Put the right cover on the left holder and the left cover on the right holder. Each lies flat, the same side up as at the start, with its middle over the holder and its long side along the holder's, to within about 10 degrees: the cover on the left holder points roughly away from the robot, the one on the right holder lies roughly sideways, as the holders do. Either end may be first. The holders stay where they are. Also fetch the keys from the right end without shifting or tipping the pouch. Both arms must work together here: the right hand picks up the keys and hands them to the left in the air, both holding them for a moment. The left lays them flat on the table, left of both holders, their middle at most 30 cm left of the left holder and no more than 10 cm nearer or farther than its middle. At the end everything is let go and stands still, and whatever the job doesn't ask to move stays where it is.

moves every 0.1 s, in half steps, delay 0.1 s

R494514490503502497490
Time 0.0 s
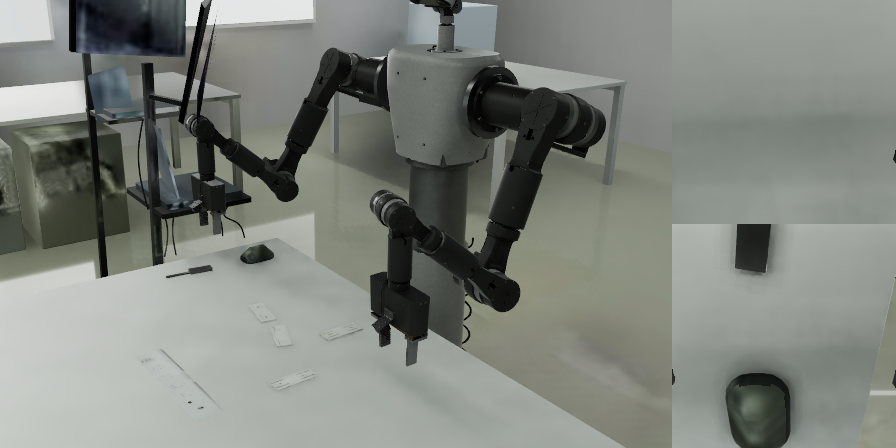C519 R409683767500600500442500582080e459663811 L535684592501600503443498582080e589665629

R486526482505504491490 L497500503
R471546456512508478472 L497500503
R457562433520512466475
R466554440514510472490
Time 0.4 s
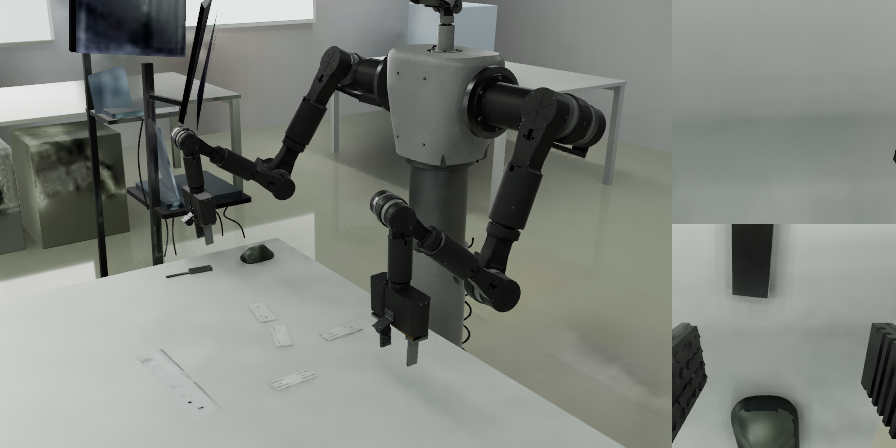C519 R405692762511599508446499584053e456659805 L535684592501600503443498582080e589665628

R478542457508506484500
R489530479503502492500
R498516490
R501506497
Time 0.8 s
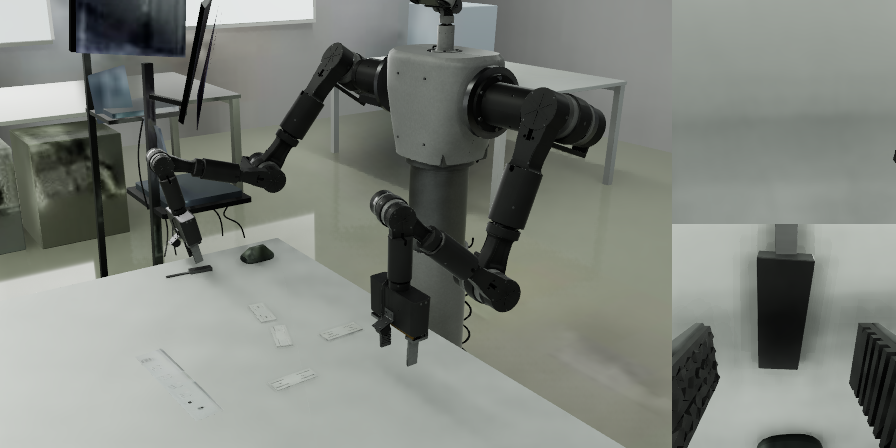C519 R400701755521597513449499586048e450651795 L535684592501600503443498582080e589665629

hold
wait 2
R494514496499508498500 L488500512500496500500
R489530494499516498500 L475500523502490499500
R493534494499512498500 L449498549503476497490
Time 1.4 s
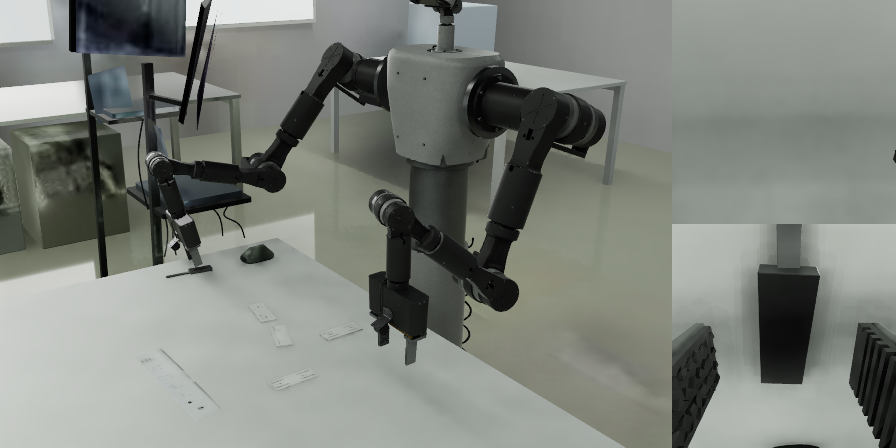C519 R400704754522597513452500588048e451651795 L533685594501600503442498581080e587665631

R498532496 L426496568502464495490
R500522500 L411494583507454495488
R502512499 L407494589509446496491
R502506499500500500460 L404492592509440496489
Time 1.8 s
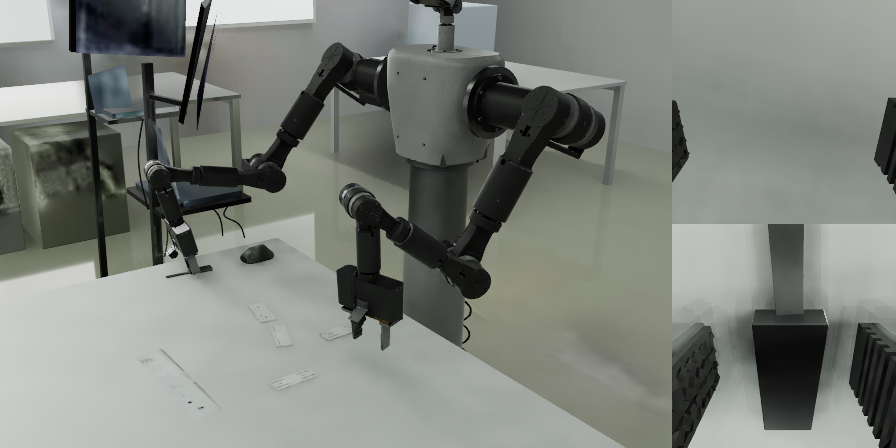C519 R399709753523597511455500589048e451651794 L519684607504600506419500558065e574662642

R500502500500500500460 L406492591511434495491e438464558
R500500500500500500469 L404492592512432497488e449466549
R500498500500500500478 L409494583510434498490
R500498500500500500478 L407492589513434501494
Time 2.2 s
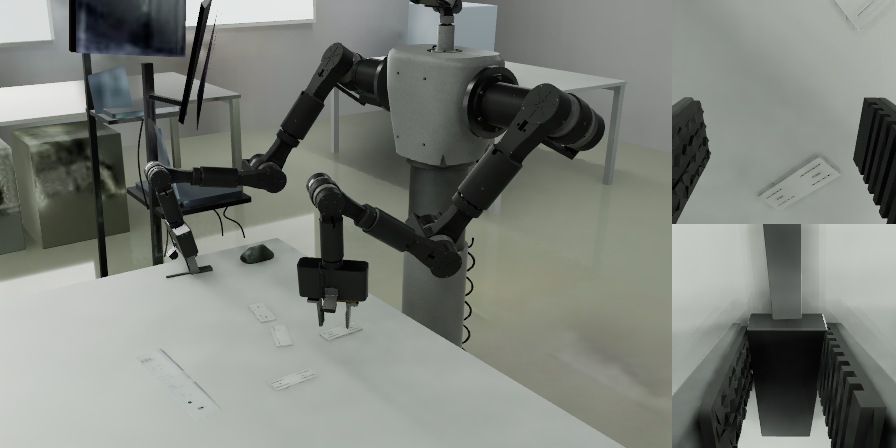C519 R399710753523597511455500589023e451651794 L500684625502599515400500509050e561655654

R500500500500500500478 L410492585512436502500e488488492
R500492500 L415494581509442501500e491492484
R500484500 L416496578507446501500
R500464500 L426496568505458502500
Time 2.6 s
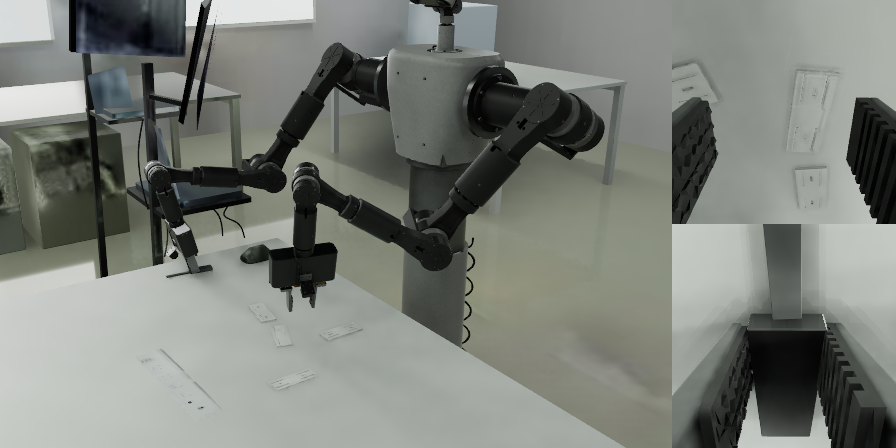C519 R399709753523597511455500589023e451651794 L482682641493598521406501466046e557652655

R500446500 L437496561505472502500e486484486
R497446497 L457498542503482501500e491488478
R495456498 L474500522498492501500
R497476499 L489500509
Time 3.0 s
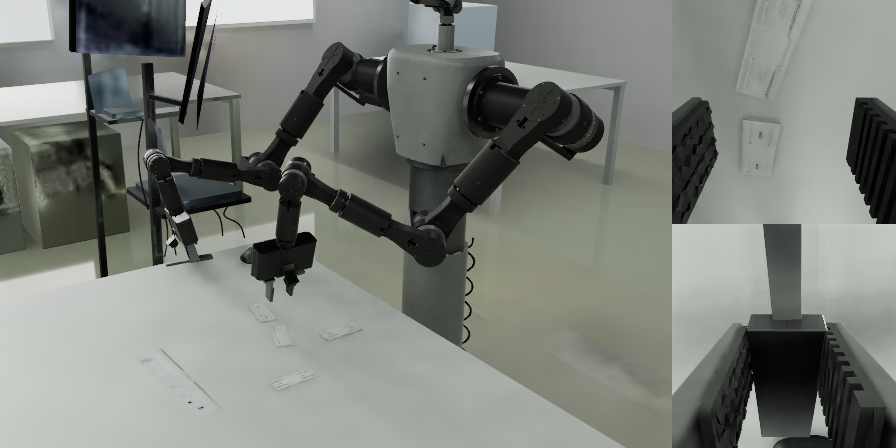C519 R399700753523597512455500589023e450650793 L468682654486597522418501443046e554649654

R498492501 L497500503e499498492
Le500498489
hold
hold
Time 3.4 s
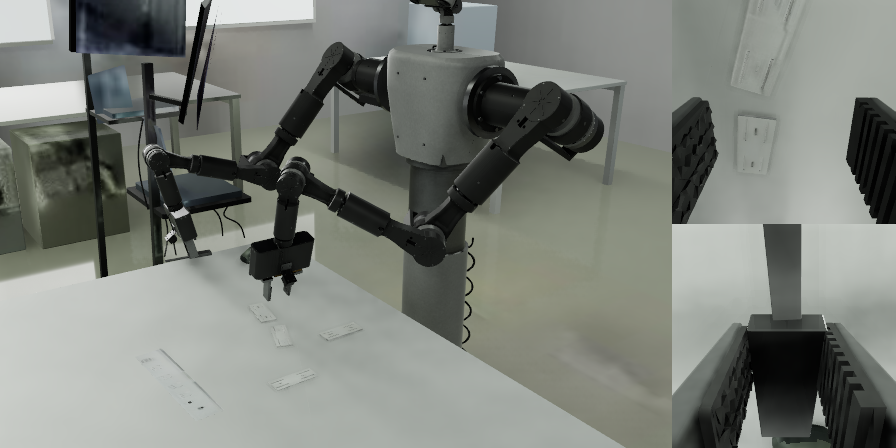C519 R399698753523597511455500589023e449649793 L467682655486597521418501443046e554649653

hold
R510490487499502498490
R517480473500504500490
R539476438500520500490
R562476409500536500490
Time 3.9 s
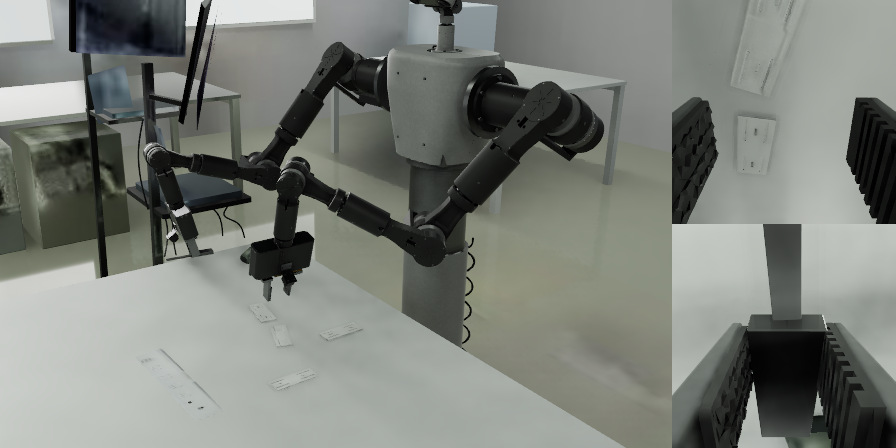C519 R400696751523597511457500590023e450649792 L467682655486597521418501443046e554649653

R574480391497550499490
R577486388497560499490
R580488386497564499490
R584488385497570499490
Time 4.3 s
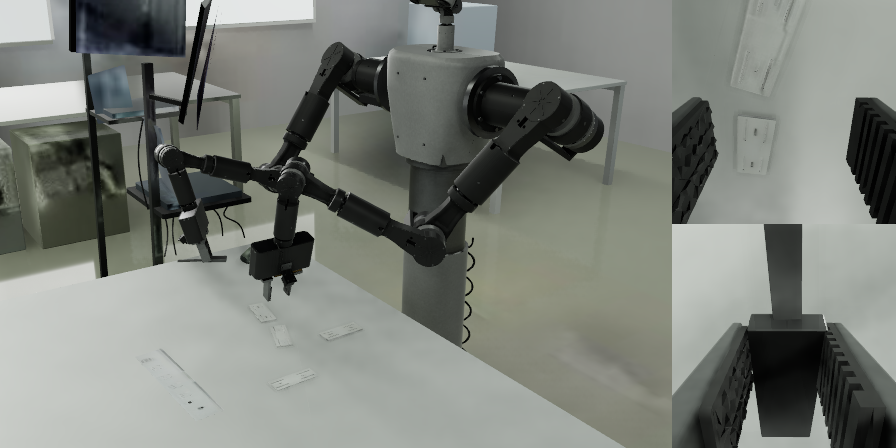C519 R415691728525597501501499600023e463648775 L467682655486597521418500443046e554649653

R584490385497572499490
R584492385497570499490e586496447
R584492385497566497490e578496459
R580494391499562498490
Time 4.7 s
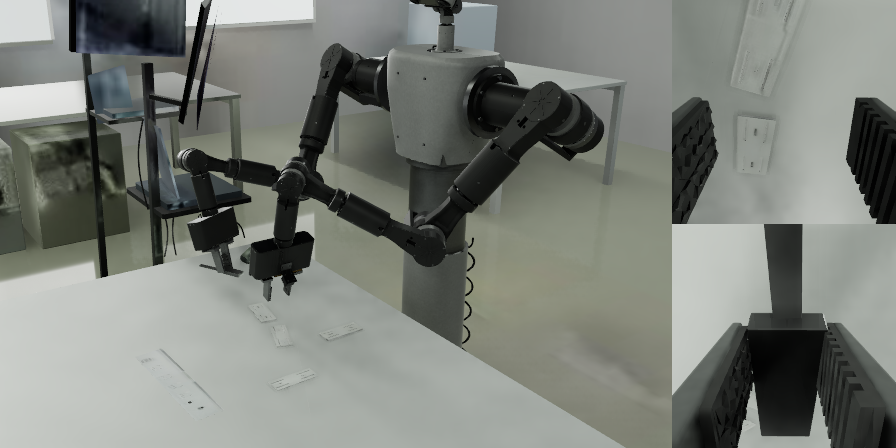C519 R431689705521597486555500584023e481647762 L467682655486597521418500443046e554649653

R583494392499550498490
R587494386497542499490e548490480
R584494389499522498490e505492496
R577498399
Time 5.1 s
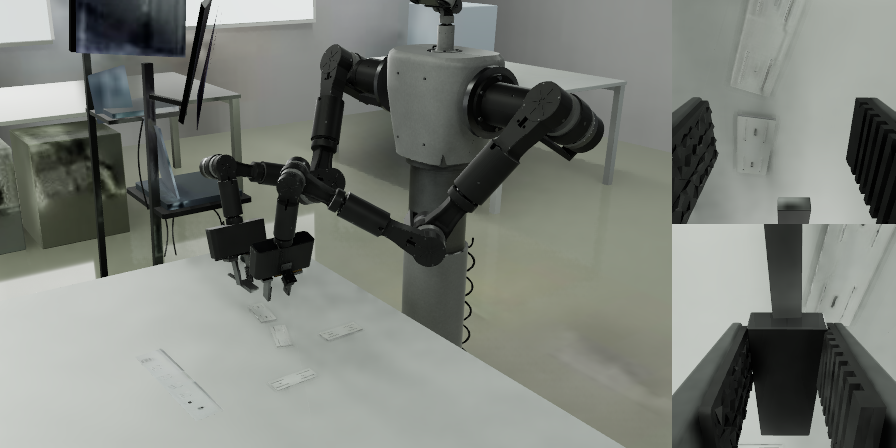C519 R448688681516596479582499558023e493644754 L467682655486597521418500443046e554649653

R558496420
R545494436e479478491
R525496461e474490500
R510498483
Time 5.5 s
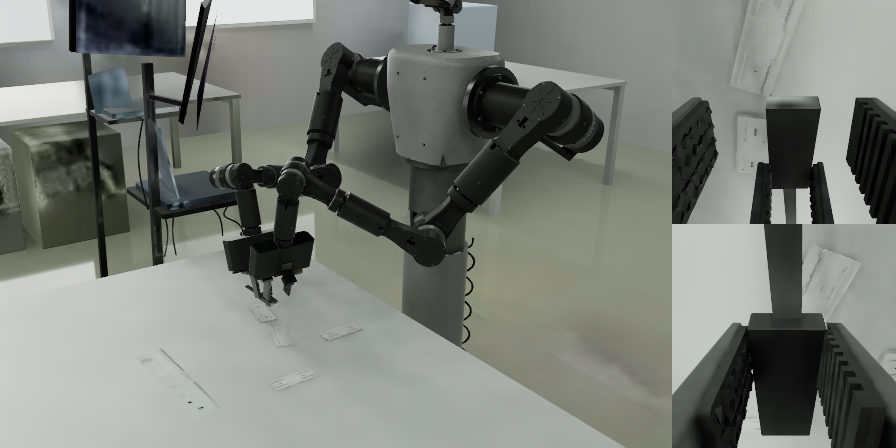C519 R459688665516596479582499557023e491640752 L467682655486597521418500443046e554649653

R502500495
Re493502505
Re493504505
hold
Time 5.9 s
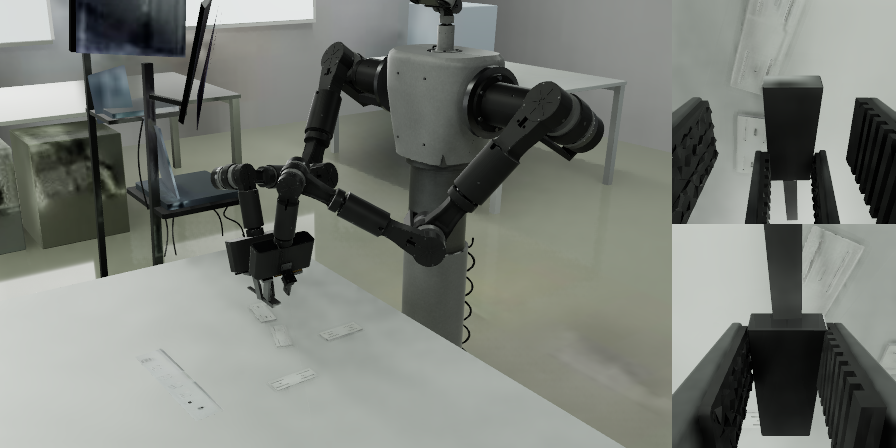C519 R460688664515597479582499558023e489639752 L467682655486597521418500443046e554649653

hold
hold
L496510502
L492518501501500497500
L493522503e502496464
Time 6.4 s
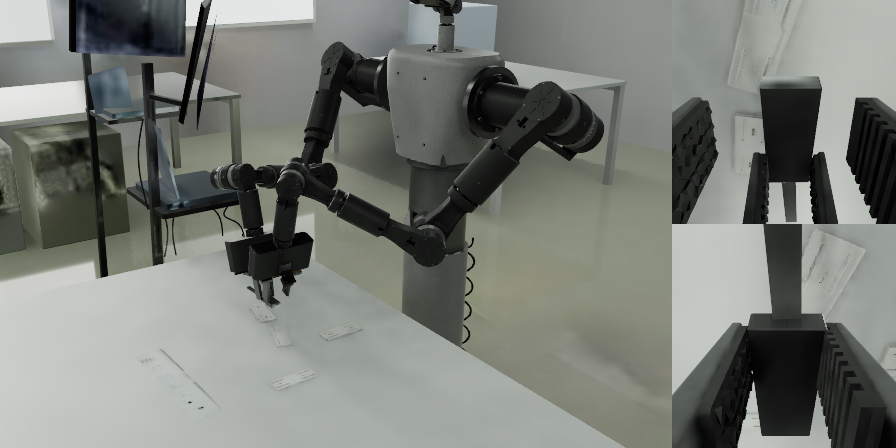C519 R460688664515597479582500558023e488639753 L467683655486597521418501442046e554649652

L493522503e508500456
L499518492
L501512497
L500504500500500500460e505498476
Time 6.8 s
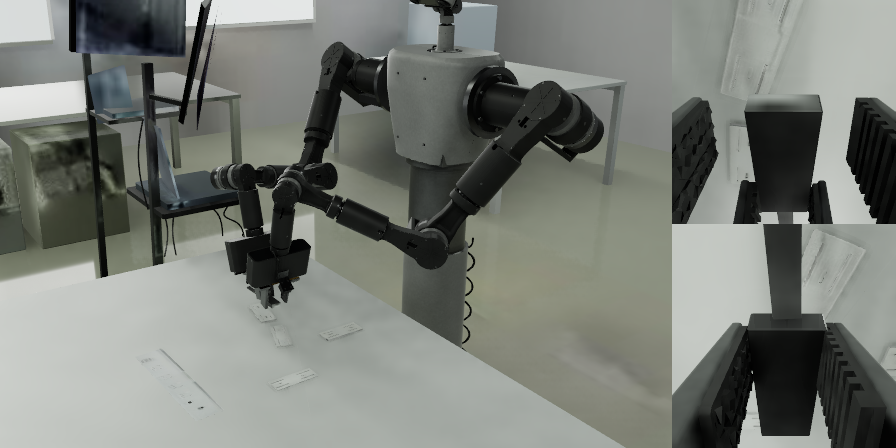C519 R460688664515597479582500558023e488639753 L466687655487597521418502442046e555648647

L500502500500500500460e504498474
L501500493498500501471
L501500497500500500477
L500500500500500500477
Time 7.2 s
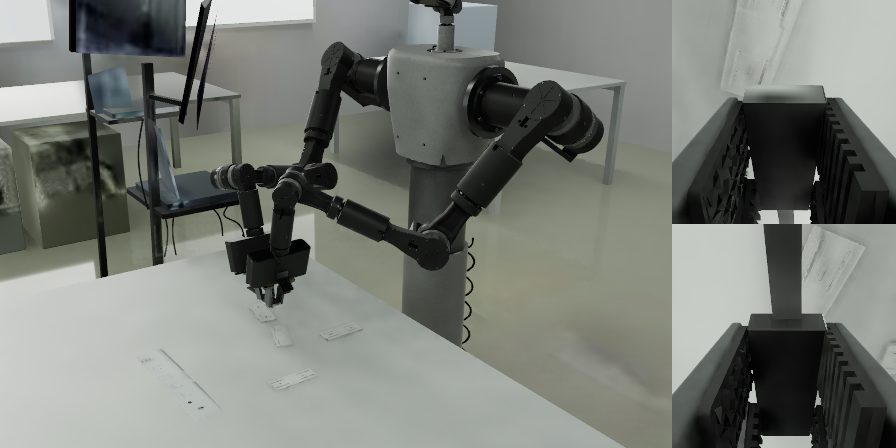C519 R461688663516596479581499558023e488639753 L465687656486597522418502442023e555648644

L500500500500500500477
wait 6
R500500500500502500524
R500500500500502500524
R500500500500500500516
hold
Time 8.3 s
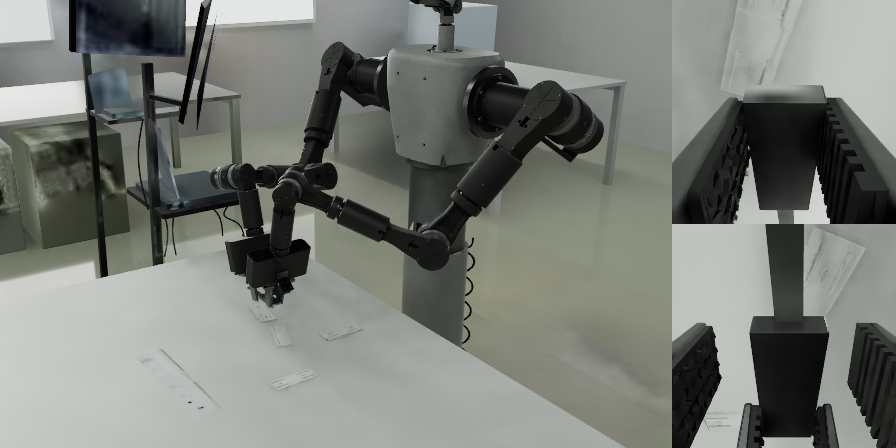C519 R460688664515597479582499557047e488639753 L465687656486597522418502442023e556648644

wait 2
R492496512 L510500483
R483490527 L522502465
R468492559e459536547 L542506428e539512432
R455494584501498502500e443548567 L557508403e553514413
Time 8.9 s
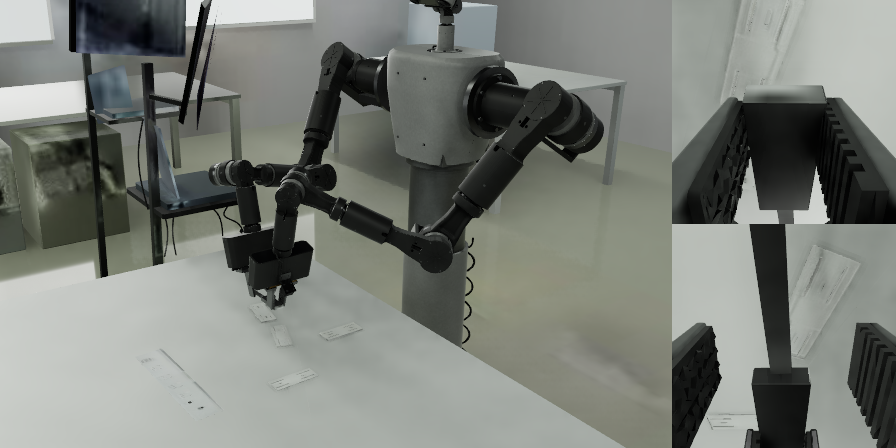C519 R458686667516596478582500558047e486641755 L468687651486597522418501443023e558649640

R442504600505488507500 L565514380
R440508605508480508500 L566516377
R444510606508474510500 L568518376
R445512603508470510500 L567518379
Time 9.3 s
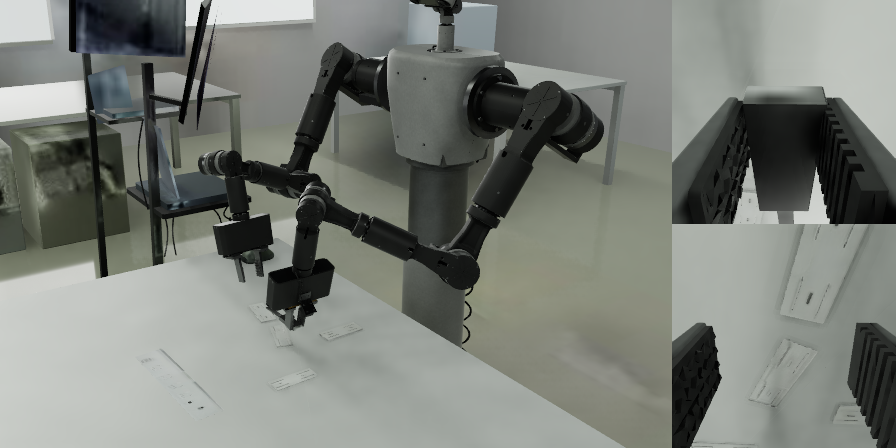C519 R448685688514598484574500567047e475649768 L481689628486597522418501443023e570652625

R444512606509468511500e440520575 L568520378
R444512606510468513500e442518578 L568522378
R444514606510466513500 L566524382e550502460
R445516607508466514500 L565528380e548500465
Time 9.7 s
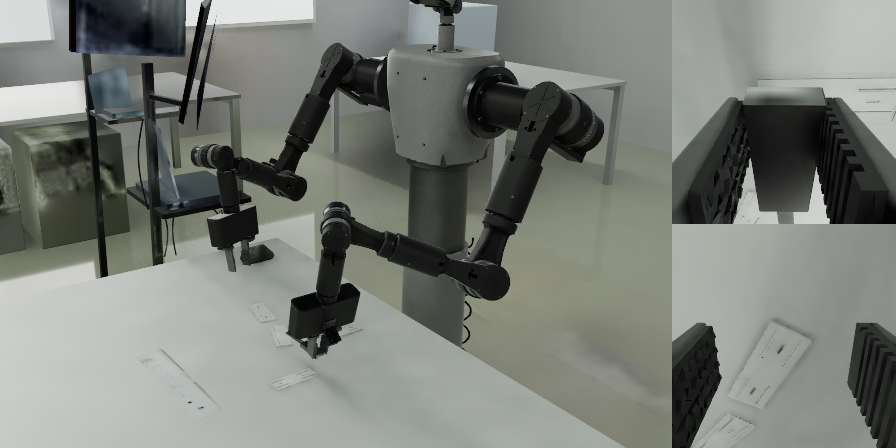C519 R438687709510599493555501584047e464654783 L495693603486597522418501443023e581653613

R446516605505470513500 L563534387
R450518603505474513500 L565540386
R456516588506482510500 L551542409
R464514576505486507500 L539540432
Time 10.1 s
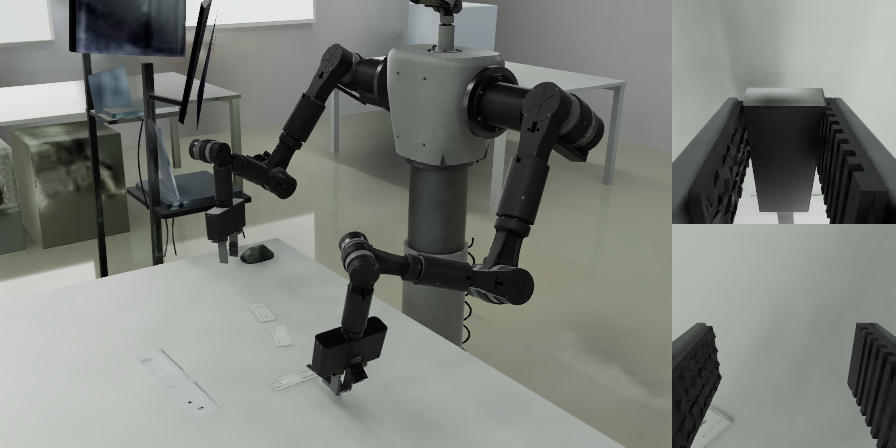C519 R428690730502600498535501594047e457657800 L507701580486597522418501443023e590652605

R477508549502492504500e495510541 L523532462
R485506532501496502500e501508523 L512524482
R495502513 L505518491
R498502505 L501512497e498506510
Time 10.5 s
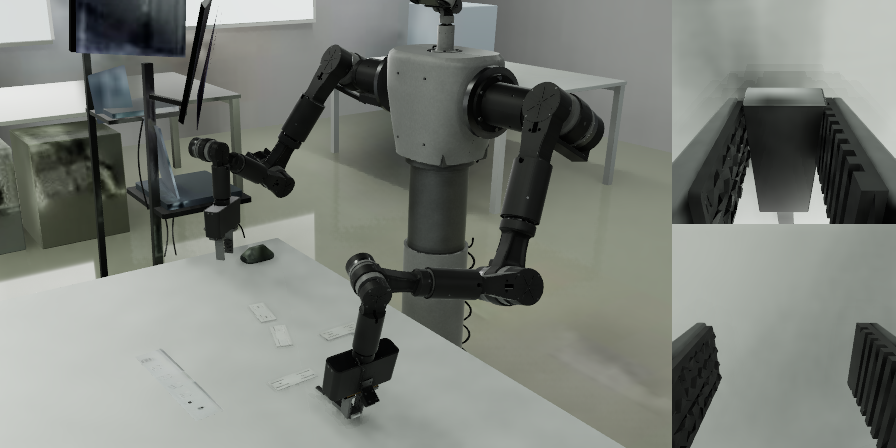C519 R424692738499600499528501596047e455659808 L511706573486597522418501442023e594651602

L500504500498500501527e498506510
L499500503498500501527
L500500500500500500519
hold
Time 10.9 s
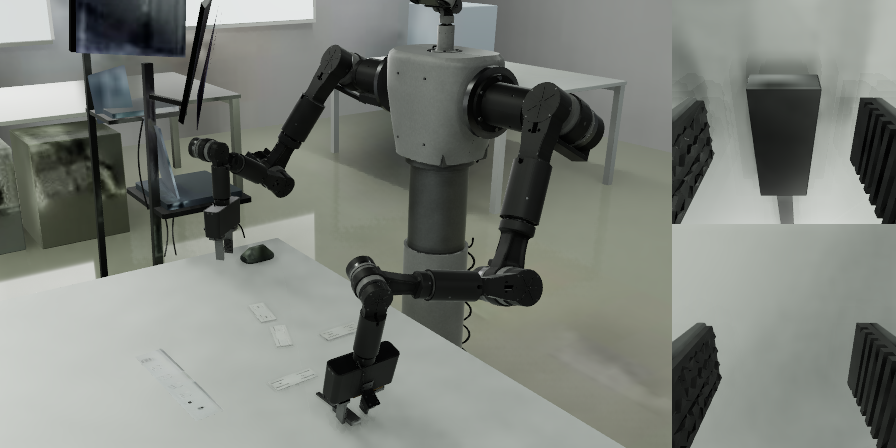C519 R424692739499600500528501596047e455659809 L512708573486597521418501442049e593652604

hold
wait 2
L499482509
L498462516
L493450557497514499500
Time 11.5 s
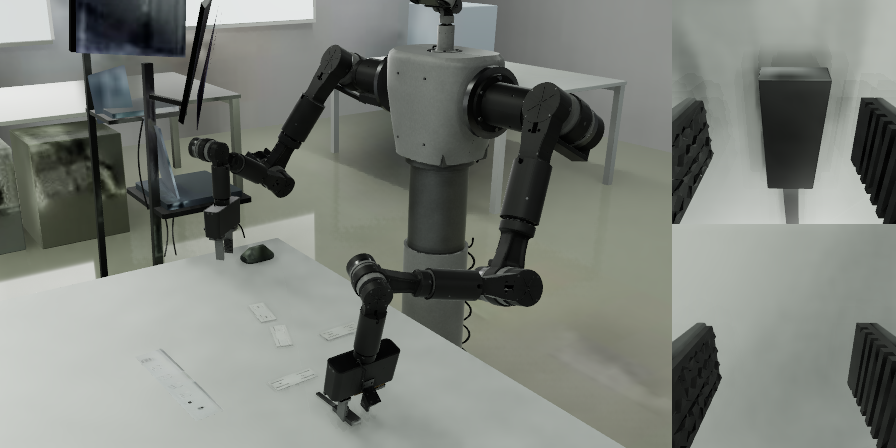C519 R424692739499600500528501596047e455659809 L512707574486597521419501442049e594652604

L492446596496526500500
L488462622493550499500
L488480633490570496500
L488490633488580496506e470512532
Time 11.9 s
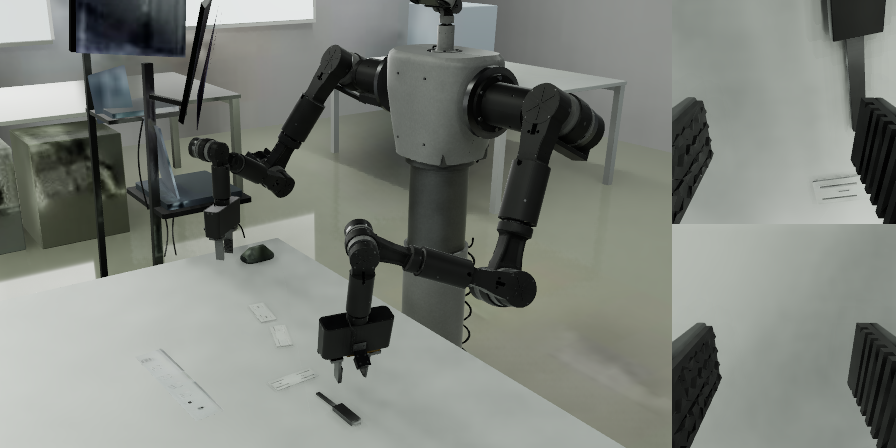C519 R424692739499600500528501596047e455659809 L510696594494598520406501467049e591654608

L488496633487588499506e469512535
L486504638486590504500
L488508637485590506500
L490514636487586505500
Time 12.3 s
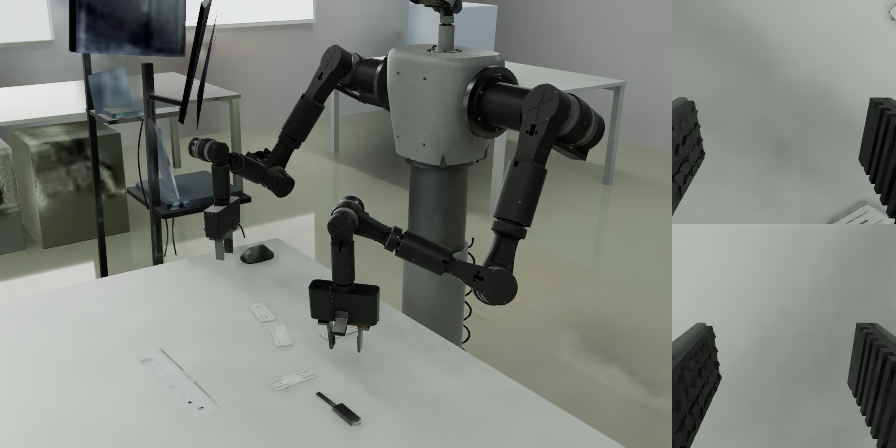C519 R424692739499600500528501596047e455659809 L508696622504600509405500532055e585656613

L491520634489580505500
L491528634492566506500
L492534631494550507500e482536581
L496538604499526503500e494544594
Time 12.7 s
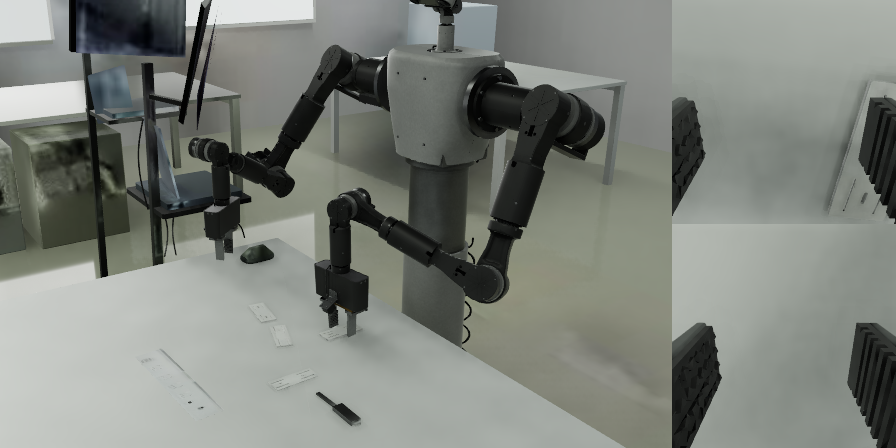C519 R424692739499600500528501596047e455659809 L505701649501600499436502576055e580658620

L498542588504506498500
L498532546
L501522517e511520541
L502510504e509518533
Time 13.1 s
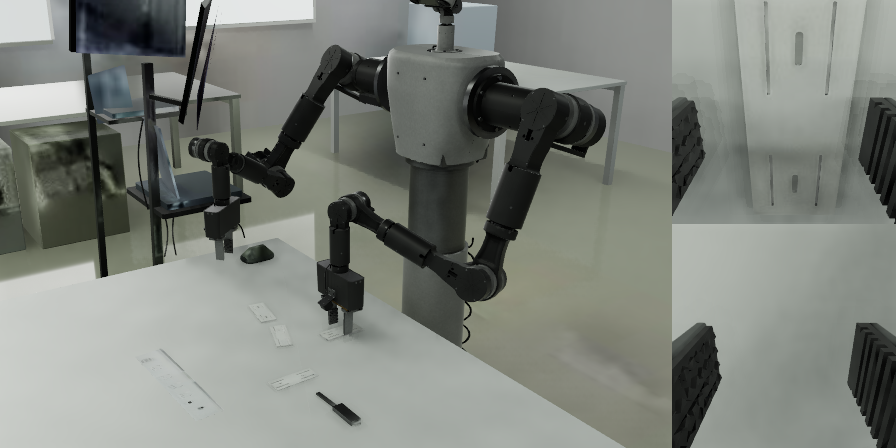C519 R424692739499600500528501596047e455659809 L504708663501600499442501581055e579664633

L502504510
hold
hold
hold
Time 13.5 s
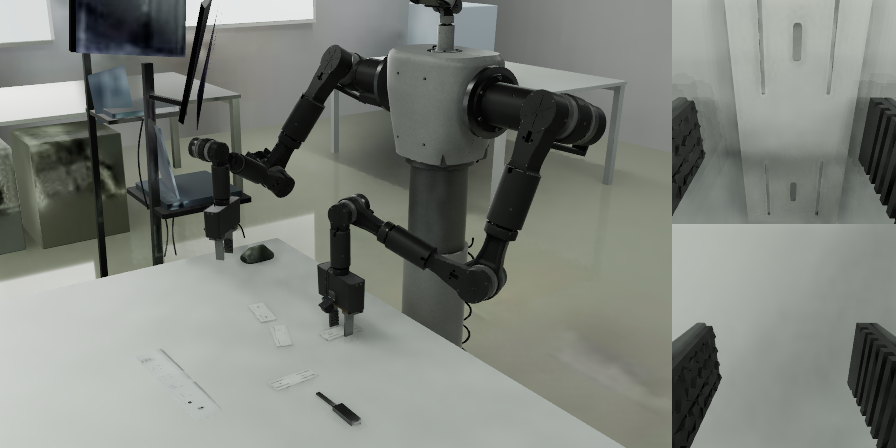C519 R424692739499600500528501596047e455659809 L505709664501600500442501581055e580666637

L500502500
L498504501
L499504503
L499502503499502503500e506512526
L499502503e508512529
L501506508
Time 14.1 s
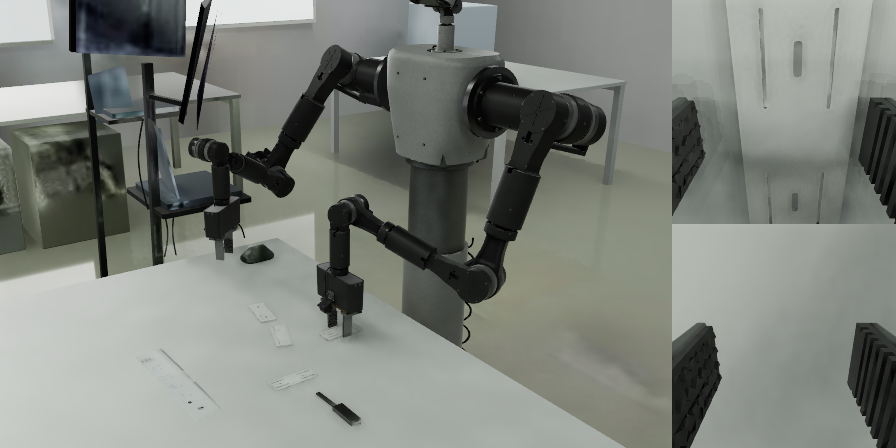C519 R424692739499600500528501596047e455659809 L504709663500600498442501582055e580666639

L499506503
L500506500
L501504502
L500504500e503506518
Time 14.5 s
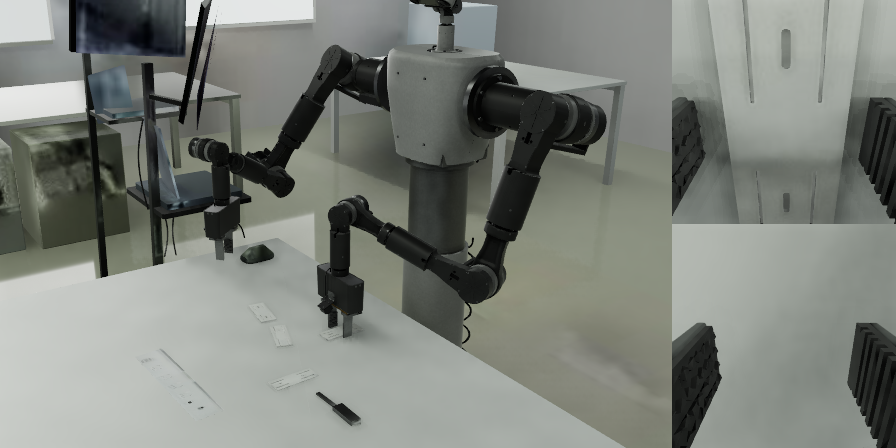C519 R424692739499600500528501596047e455659809 L504710664500600499442501582055e581667641

L500506500e504506520
L502506504
L501506502
L500506500
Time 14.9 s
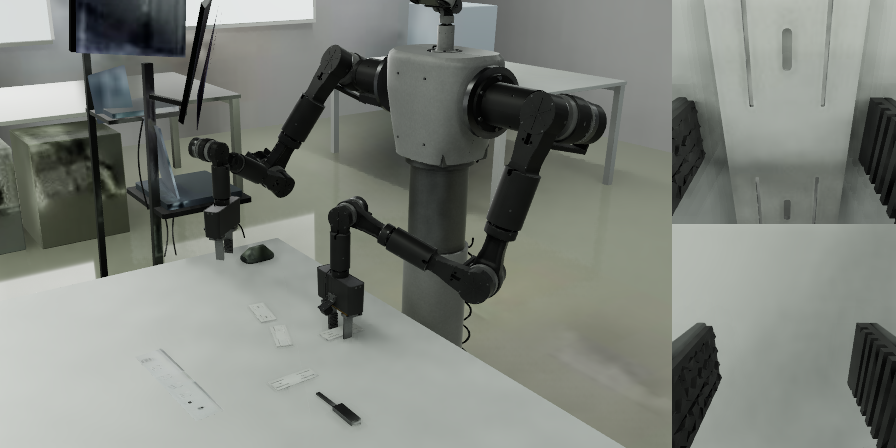C519 R424692739499600500528501596047e455659809 L504711664500600499442501582055e582668643

L500500500
L500500500
L502500499
L502498499
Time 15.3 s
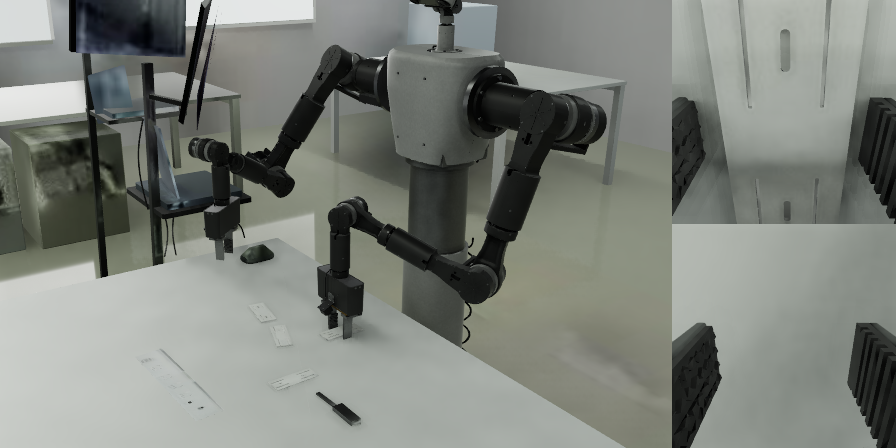C519 R424692739499600500528501596047e455659809 L504711664500600499443501582055e582668643

hold
L500500500500500500460
L500500500500500500460
L500500500500500500461
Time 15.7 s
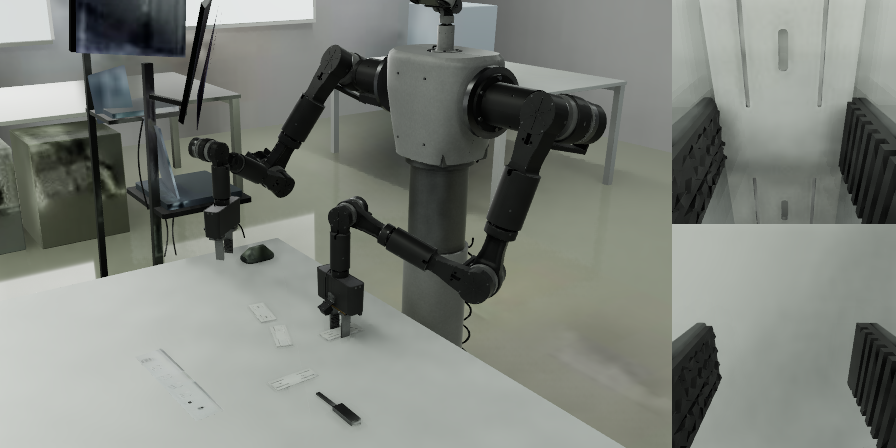C519 R424692739499600500528501596047e455659809 L504711664500600499443501582038e582668643

L500500500500500500463
L500500500500500500463
L500500500500500500463
L500494500
L500486500
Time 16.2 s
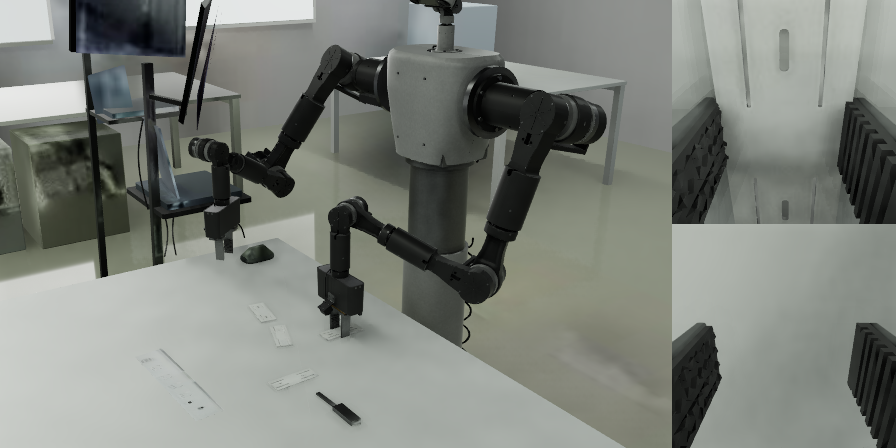C519 R424692739499600500528501596047e455659809 L504711664500600499443501582038e581668643

L491472499
L484462498
L487474499
L494492500
